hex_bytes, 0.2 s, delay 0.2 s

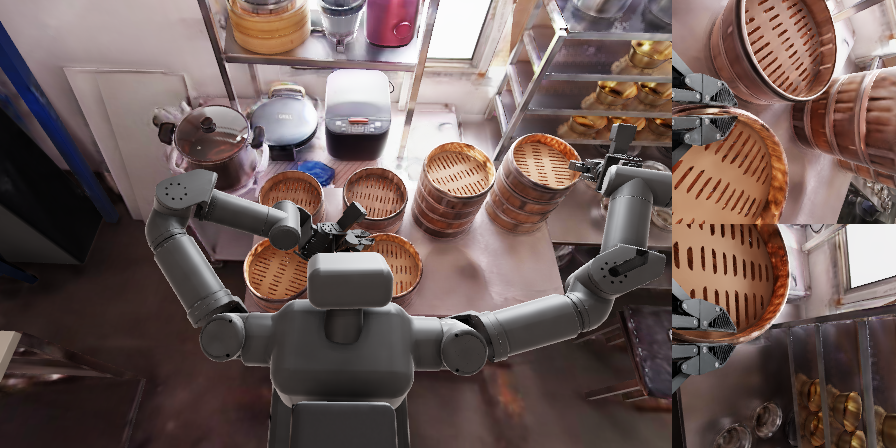R 719 923 737, 10 69 72, 99 3 -16, 14. L 95 1046 554, 61 69 38, 55 -3 -83, 13. Camera 1162, 0 86 50, 100 0 0

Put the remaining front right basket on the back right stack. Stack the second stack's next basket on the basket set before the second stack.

80B8177F77F4809807FFF8097FD8037F97F6801FFF
